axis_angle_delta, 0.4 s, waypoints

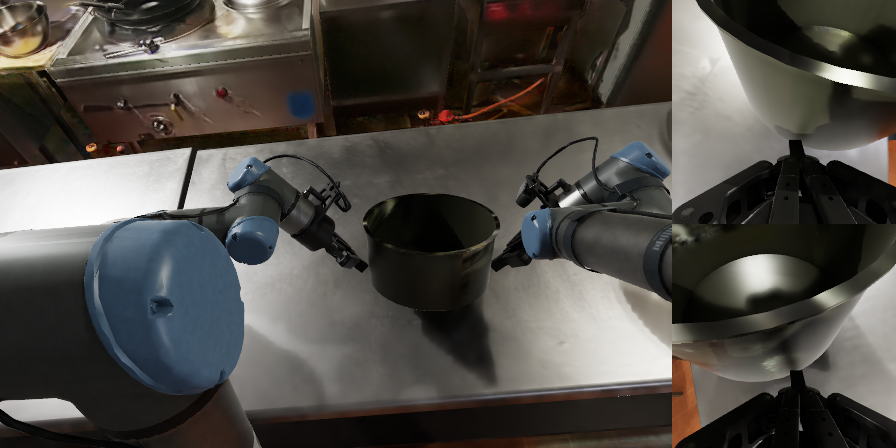R 468 -222 75, -11 61 -79, 84 -36 -40, 0. L 463 52 77, -9 -61 -78, -83 -39 40, 0. Camera -18 -7 827, 61 12 -78, 7 -99 -10

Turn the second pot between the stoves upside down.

right position: 0.8 0.3 1.2; rotation: 0.11 0.99 0.05 4.8; gripper: 0.0
left position: 0.8 -0.3 1.1; rotation: -0.15 0.99 0.01 4.9; gripper: 0.0
